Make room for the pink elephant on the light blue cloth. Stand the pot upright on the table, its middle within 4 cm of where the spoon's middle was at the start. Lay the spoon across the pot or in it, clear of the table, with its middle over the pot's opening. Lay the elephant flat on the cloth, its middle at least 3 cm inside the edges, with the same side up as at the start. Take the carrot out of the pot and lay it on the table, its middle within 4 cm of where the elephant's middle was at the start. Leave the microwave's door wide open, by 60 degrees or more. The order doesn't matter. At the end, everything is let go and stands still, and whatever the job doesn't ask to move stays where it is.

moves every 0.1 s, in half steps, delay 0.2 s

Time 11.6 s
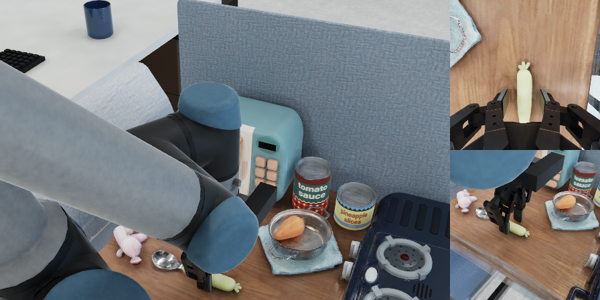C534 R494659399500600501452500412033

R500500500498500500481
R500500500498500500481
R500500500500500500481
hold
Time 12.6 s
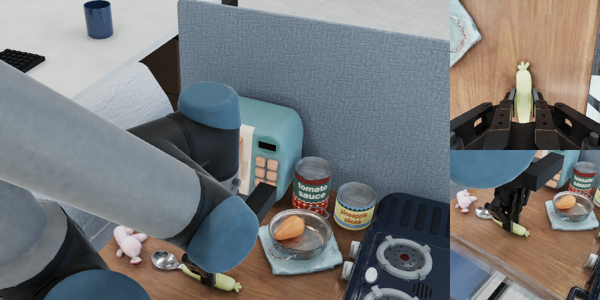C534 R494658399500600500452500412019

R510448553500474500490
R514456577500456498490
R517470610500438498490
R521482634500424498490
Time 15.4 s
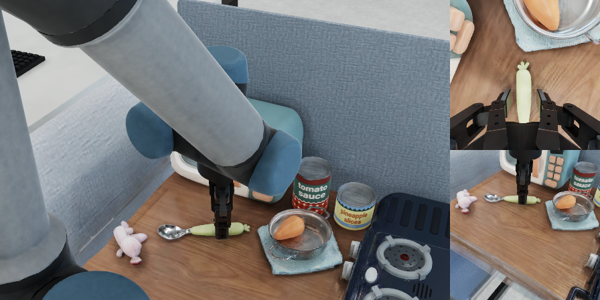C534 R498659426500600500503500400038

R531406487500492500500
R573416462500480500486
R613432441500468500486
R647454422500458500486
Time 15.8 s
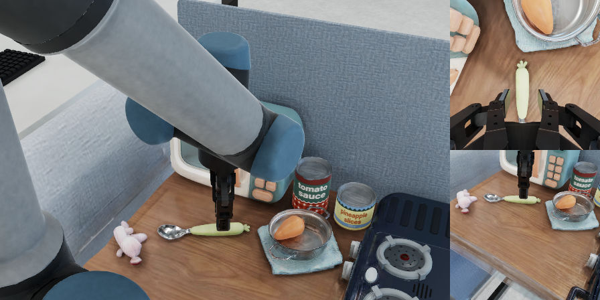C534 R500650425500600500505500400038

R668468412500452500490
R664478413500454500493
R653484418500456498500
R624488434500466498500
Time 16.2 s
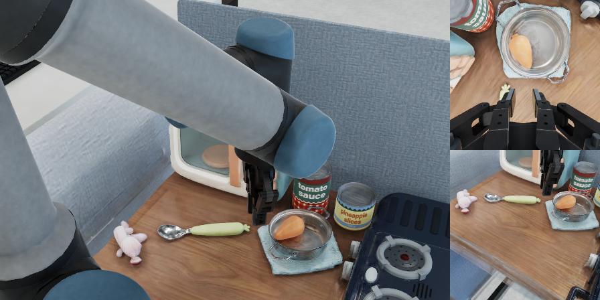C534 R517645416499600500523500403024

R597492446500474498500
R565494463500482500500
R542496477500490500500
R525498488
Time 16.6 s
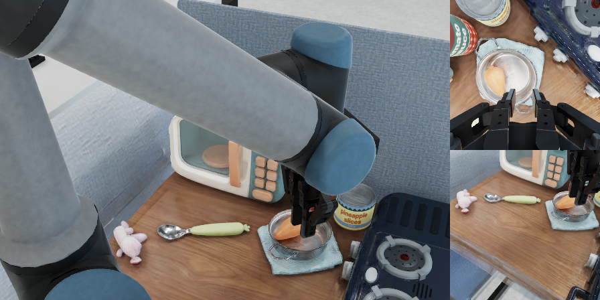C534 R531644408500600500536500407024

R514498495
R508498499
R506498499
R504500500
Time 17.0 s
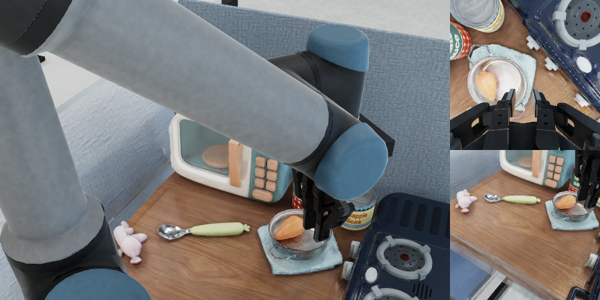C534 R533644407500600500538500408024

hold
hold
hold
hold
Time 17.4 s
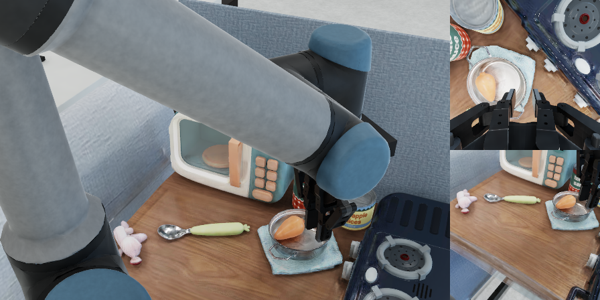C534 R534644407500600500538500408024

hold
R500518500
R500536500
R500554500
R498566500
R498564500
R496558498
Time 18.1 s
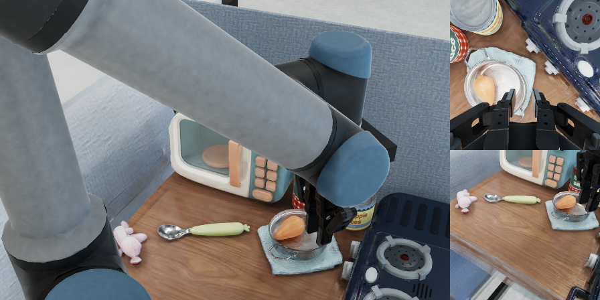C534 R535648407500600500538500408024

R496542498
R494528498
R494516498
R496510498
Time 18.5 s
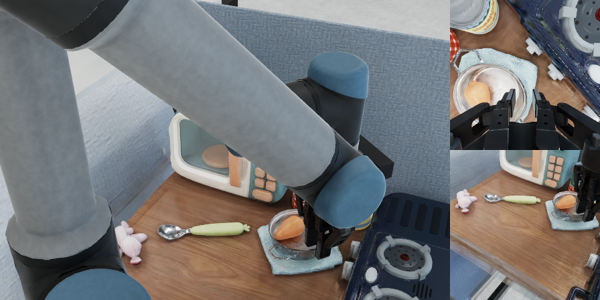C534 R535654407500600500538500408024

R496506498500500500476
R496502498500500500476
R496500498500500500476
hold
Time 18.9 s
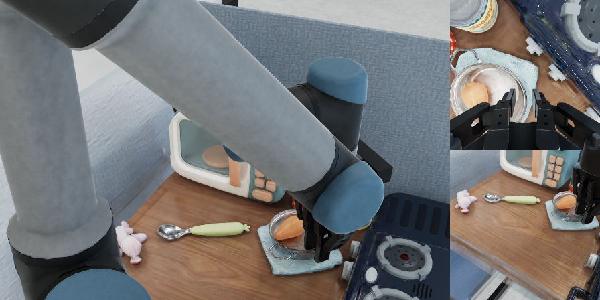C534 R534655407500600500538500408024

R500498500500500500485
R500498500500500500489
R500498500500500500489
R500498500500500500489
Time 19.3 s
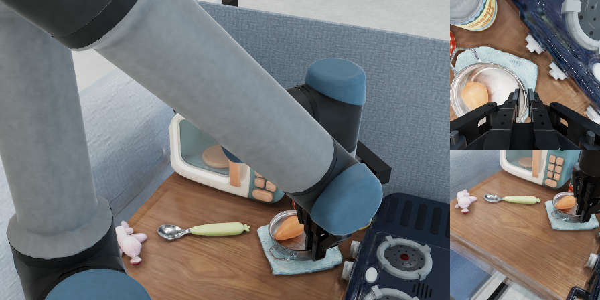C534 R534655407500600500538500408011

R500480500
R500462500
R490448497500496500490
R480438496502492500490
R453446488504474502491
R427454482506456504491
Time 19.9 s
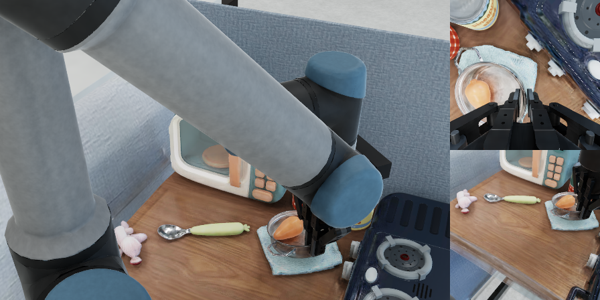C534 R533651406500600500539500408009

R396470475508436505491
R370482467507424507491
R356492464509416507491
R349498461509414509491
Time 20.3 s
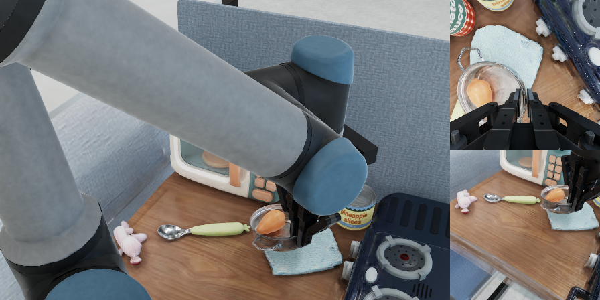C534 R524646404498600502556503417009

R366504467509420507491
R388508473507428507491
R413526479506448504491
R433542484504466504491
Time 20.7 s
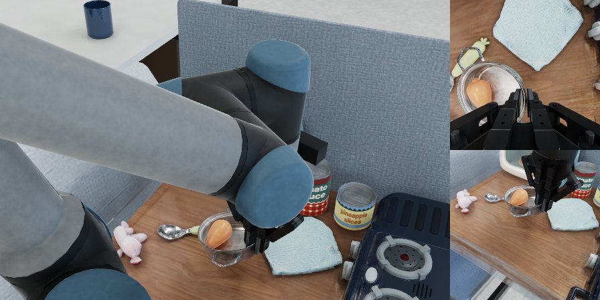C534 R507645399493600504581508441009

R455552490502480502491
R472556494502490502491
R484550499
R492546499
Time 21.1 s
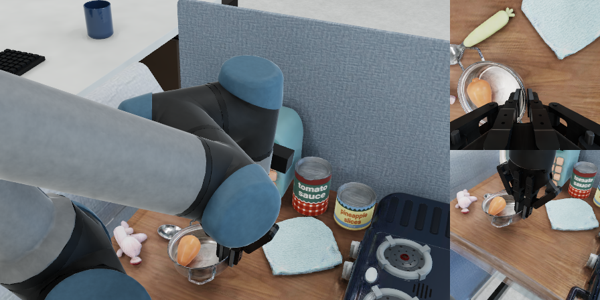C534 R499650397491600504588510453009

R496532502
R498522502
R498512502
R500506502
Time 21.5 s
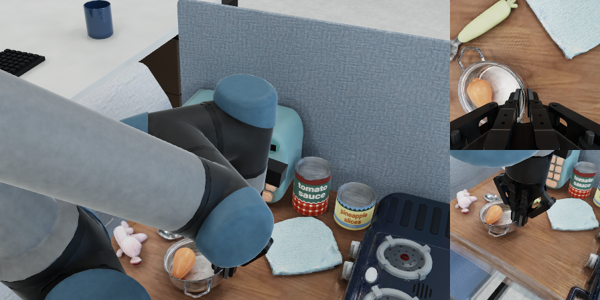C534 R498655397491599505588510454009

hold
hold
hold
hold
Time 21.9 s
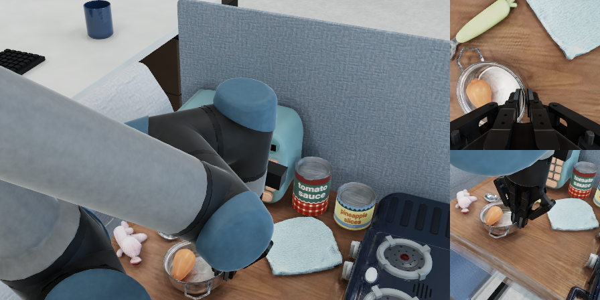C534 R498655397491599505588510454009

hold
hold
R498500498500500500514
R498500498500500500514
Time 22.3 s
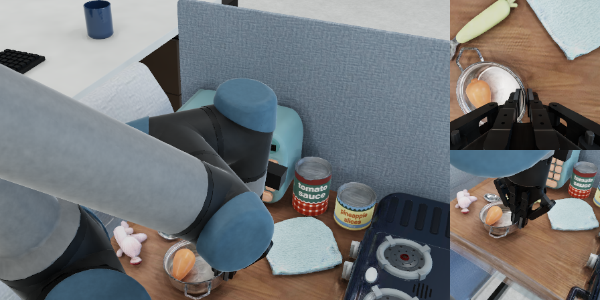C534 R498656397491599505588510454009

R498500498500500500514
R500498498500500500514
R500480498500500500513
R502460500
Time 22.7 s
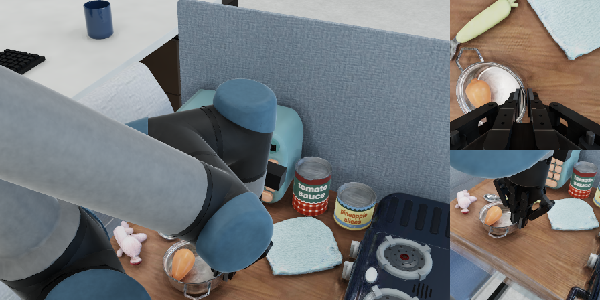C534 R498656397491599505588510454023

R494442503500498498500
R489428509
R466434519500478496529
R445446530499462494529
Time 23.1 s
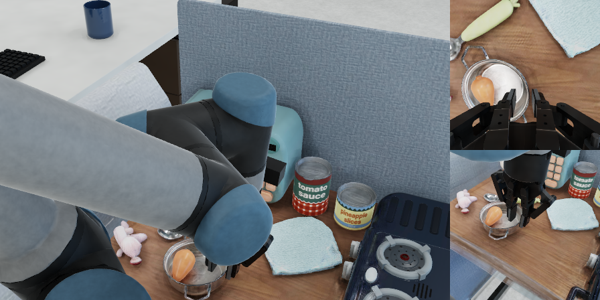C534 R497652397491599505588510454023

R410464545499438490529
R379480558499418488529
R360490569499406486521
R349496574501400486505
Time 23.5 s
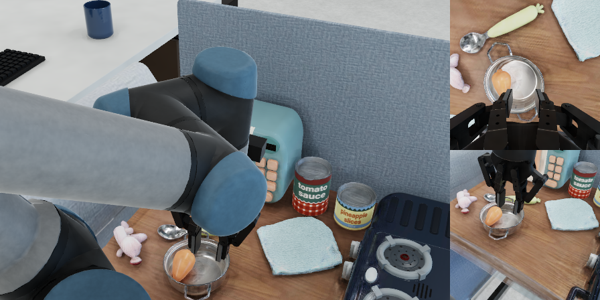C534 R489646401492600502595508471047

R360498569501408488500
R372498564501416490500
R397498552501434492500
R420498542501450492500
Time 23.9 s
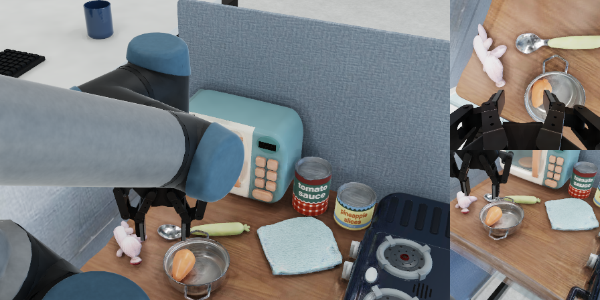C534 R472646409497600500599503510052

R449498530500468494500
R470496520500480496500
R487496513502490498500
R495496510
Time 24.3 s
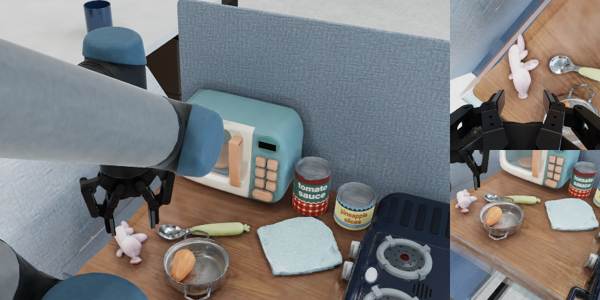C534 R462646413499600499596501530052

R499496508
R501496506
R501496506
R502496504
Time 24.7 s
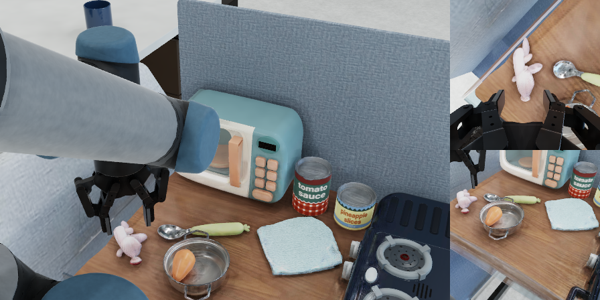C534 R462646414500600500595501532052

R502498502
R500498502
hold
hold
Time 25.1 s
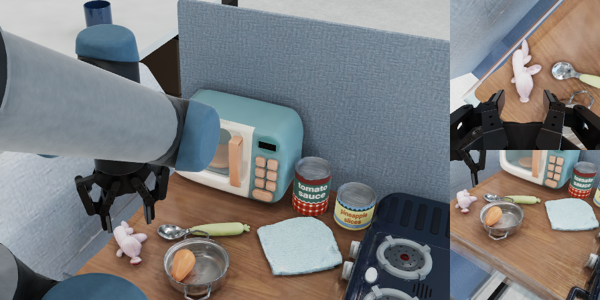C534 R462646414500600500595500532052

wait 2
R500514498498498500500
R500528498
R498550498498494500500
R498568498
R498570498
R498566496
R498556496
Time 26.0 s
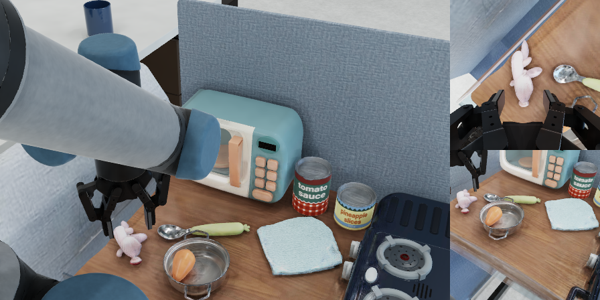C534 R462651415500600500594500533052

R498546496
R498532496
R498522496
R500514496
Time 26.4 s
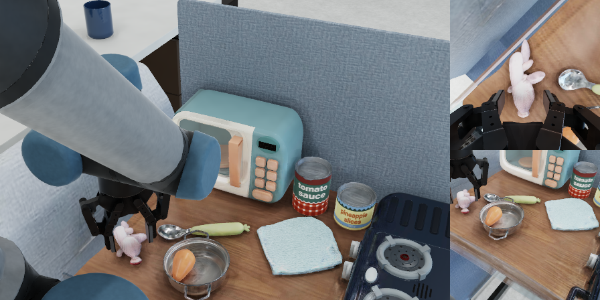C534 R462658415500600500594500534052

R500508494
R500506494500500500460
R500504494500500500460
R500502496500500500460
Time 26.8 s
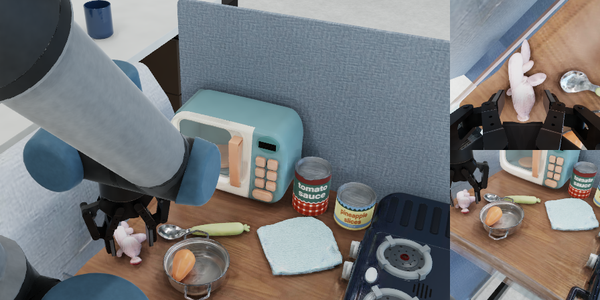C534 R462659415500600500594500534052

hold
R500498498500500500460
R500498500500500500473
R500498500500500500481
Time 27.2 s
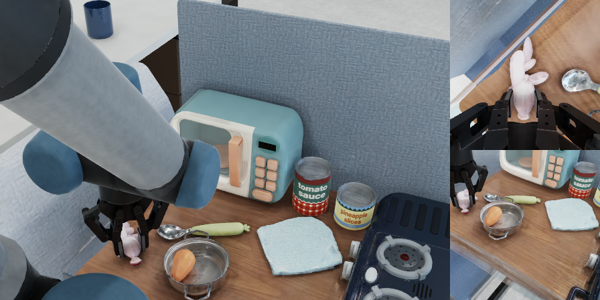C534 R462659414500600500594500534020

R500498500500500500481
R500500500500500500481
R500480500
R500460502
R512426501
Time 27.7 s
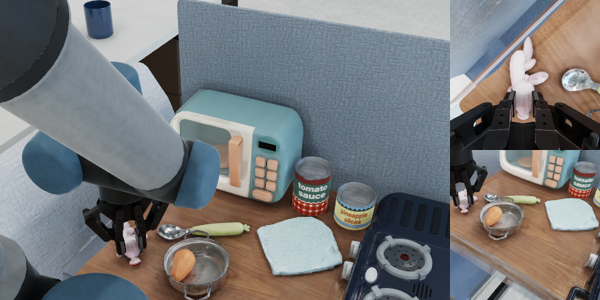C534 R462659414500600500594500534020

R524398502
R570408500
R610424499
R655452497
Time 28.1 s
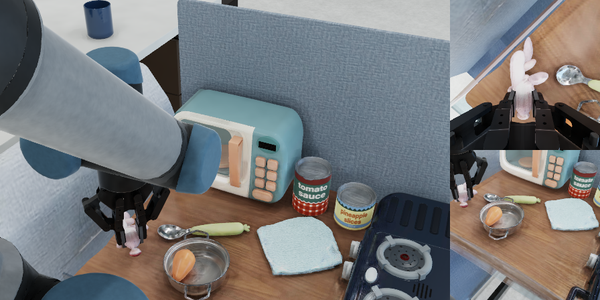C534 R464650414500600500594501534020

R687472495
R707484495
R717492492
R723494492
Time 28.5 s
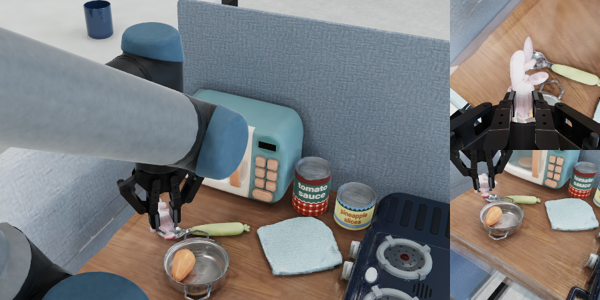C534 R482645414500600500594501534020

R726496491
R719502492
R711508491
R669532494
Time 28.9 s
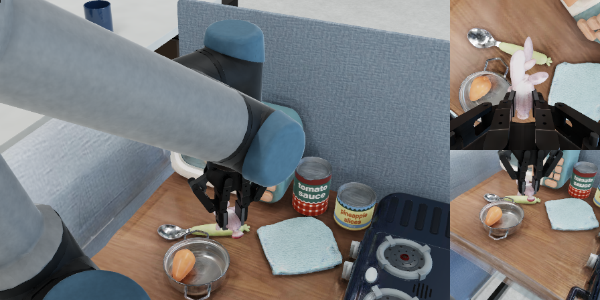C534 R508644413499600500594501534020

R627556494
R583564497
R548564500
R526556500
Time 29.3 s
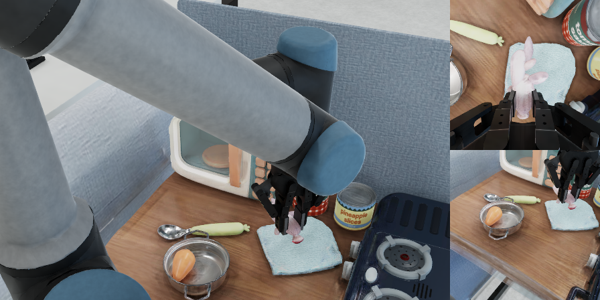C534 R527649412499600500594501534020

R512550501
R506536500
R502524500
R502514500
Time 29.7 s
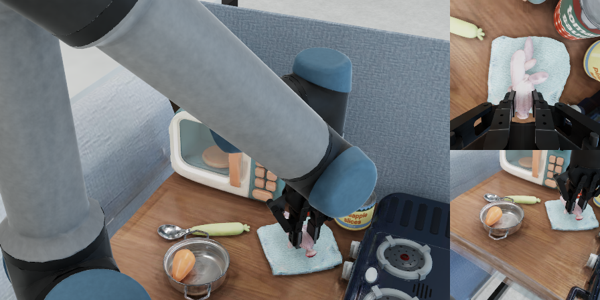C534 R530655412500600500594500534020

R500508500
R500506500
R500504500
hold
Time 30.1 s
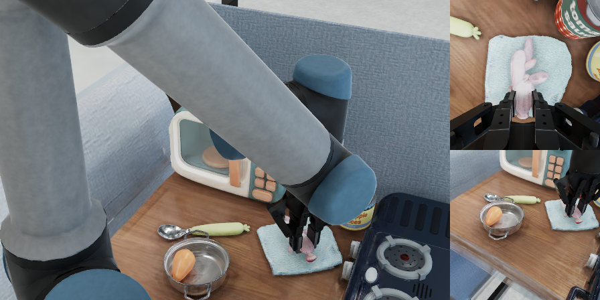C534 R531656412500600500594500534020

hold
hold
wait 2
R500500500500500500532
R500498500500500500532
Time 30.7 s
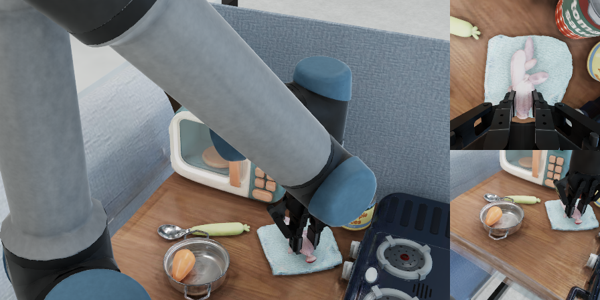C534 R531657412500600500594500534020

R500498500500500500532
R500498500500500500532
R500480500500500500529
R500462500500500500513
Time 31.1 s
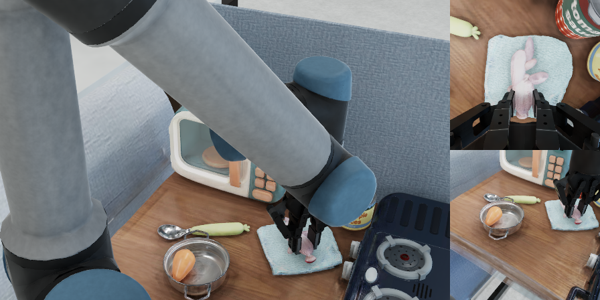C534 R531657412500600500594501534038

R494438500
R488420499
R466426493499512508492
R445436489500524520492
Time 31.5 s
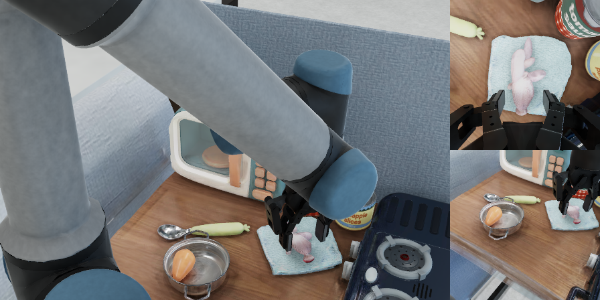C534 R530652412499600500594501534052

R401456480499544536492
R366472471498560548490
R340482465497570556500
R325490461497576562500
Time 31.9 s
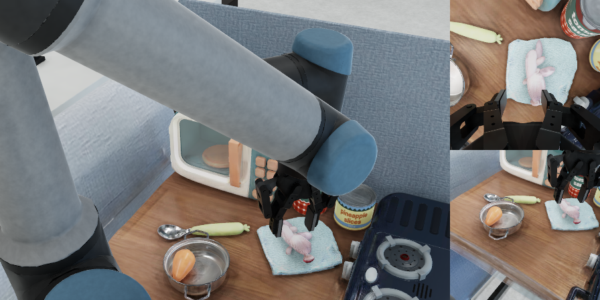C534 R522646410489599500597510523043

R334494464497572558500
R346496467498566554500
R378496476499552542500
R405496482499540532500
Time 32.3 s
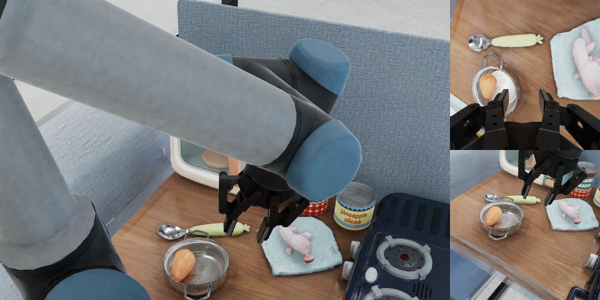C534 R502645405466594506594534493041

R439498489500526522500
R462498493499516514500
R480500496499510508500
R490500499
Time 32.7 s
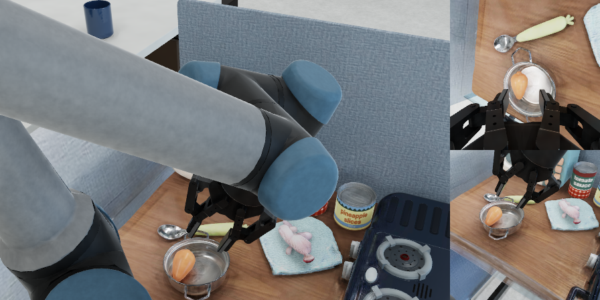C534 R491644403456589511586546479041

R496500500
hold
hold
hold
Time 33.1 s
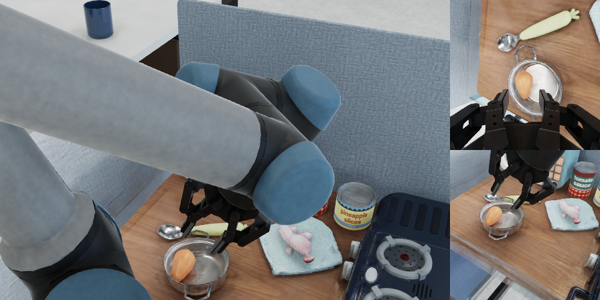C534 R490644402454588512585547477041

hold
R492518503502506502500
R483536507503512506500
R475552510503512506500
R469564513501508506500
R471560512502504504500
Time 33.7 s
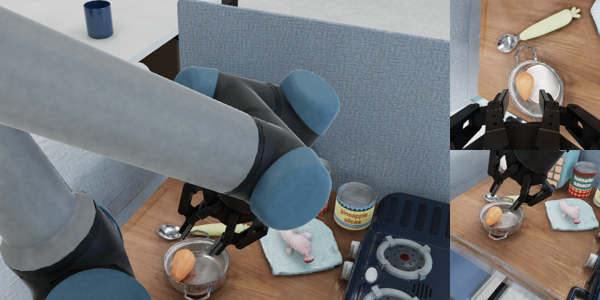C534 R489647403453587514584549475041

R473554510
R479538506
R488524505
R492514503
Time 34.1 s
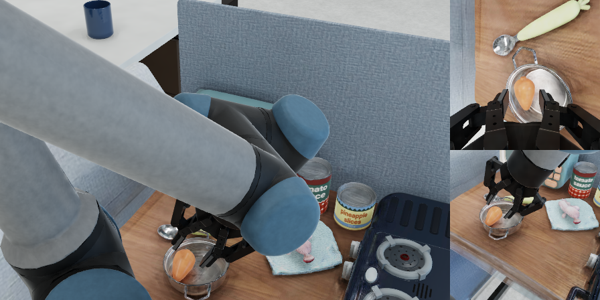C534 R485654404452586516582550473041

R496506502
R498502502500500500460
R500500500500500500460
R500500500500500500460
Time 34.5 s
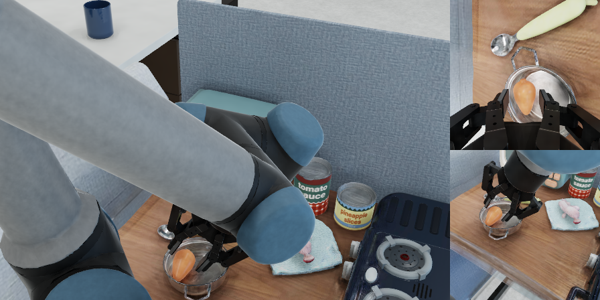C534 R484655405452586516582551473041

hold
R500500500500500500468
R500500500498500500472
R500500500498500500472
